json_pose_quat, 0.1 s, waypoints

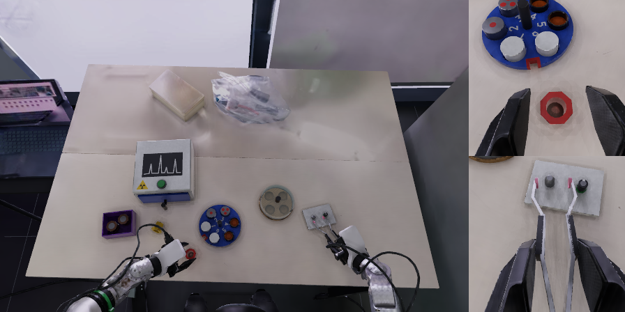R 257 -281 55, 62 33 -71, 45 -89 -1, 30. L 215 142 61, 41 -67 -62, -85 -53 1, 44. Camera 78 15 985, 43 0 -90, 2 -100 0
{"right": {"position": [0.257, -0.281, 0.055], "rotation": [0.094, -0.901, -0.213, -0.367], "gripper": 0.030}, "left": {"position": [0.215, 0.142, 0.061], "rotation": [0.215, 0.787, -0.436, 0.379], "gripper": 0.044}}

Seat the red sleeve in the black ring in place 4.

{"right": {"rotation": [0.094, -0.901, -0.212, -0.366], "gripper": 0.028}, "left": {"position": [0.209, 0.155, 0.053], "rotation": [0.207, 0.795, -0.436, 0.367]}}
